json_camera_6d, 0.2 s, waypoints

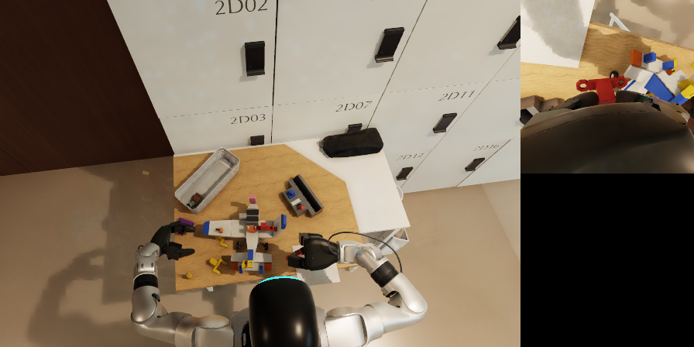R 108 227 969, -42 19 88, -85 26 -46, 18, tips -28 71 129, -27 95 124, -56 43 54. L -209 202 1045, 98 6 21, -14 -58 81, 73, tips 11 41 131, 9 124 134, 43 42 58. Camera 1115, 0 -47 -88
{"right": {"position": [0.108, 0.227, 0.969], "rotation": [0.323, 0.945, -0.054, -0.847, 0.263, -0.463], "gripper": 0.018, "thumb": [-0.028, 0.071, 0.129], "index": [-0.027, 0.095, 0.124], "middle": [-0.056, 0.043, 0.054]}, "left": {"position": [-0.209, 0.202, 1.045], "rotation": [-0.168, 0.815, 0.555, -0.138, -0.577, 0.805], "gripper": 0.073, "thumb": [0.011, 0.041, 0.131], "index": [0.009, 0.124, 0.134], "middle": [0.043, 0.042, 0.058]}}

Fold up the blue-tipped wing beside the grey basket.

{"right": {"position": [0.110, 0.224, 0.968], "rotation": [0.322, 0.946, -0.047, -0.847, 0.266, -0.460], "gripper": 0.000, "thumb": [-0.028, 0.071, 0.129], "index": [-0.027, 0.095, 0.124], "middle": [-0.056, 0.043, 0.054]}, "left": {"position": [-0.203, 0.203, 1.053], "rotation": [-0.119, 0.839, 0.531, -0.114, -0.543, 0.832], "gripper": 0.079, "thumb": [0.011, 0.042, 0.131], "index": [0.009, 0.123, 0.134], "middle": [0.043, 0.042, 0.058]}}
